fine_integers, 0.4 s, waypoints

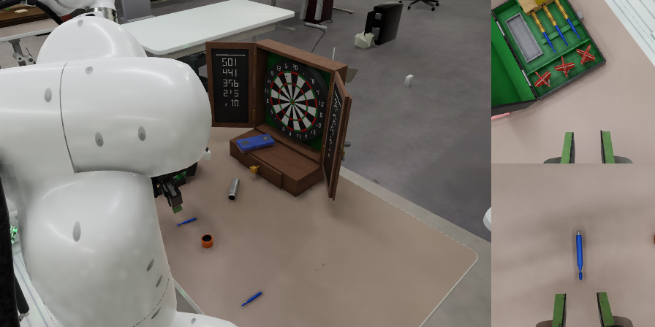R 268 -30 76, 16 -3 -99, -21 -98 0, 24. L 343 419 225, -25 -43 -87, -87 50 0, 25. Camera -81 -697 720, 54 61 -58, 75 -66 0
26768,-2952,7565,30975,-3303,2614,2434,34339,41919,22500,13335,-23106,3504,2455

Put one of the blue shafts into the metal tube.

28091,-3200,4795,30979,-3285,2591,2427,35294,40120,26926,13184,-23572,3330,2633
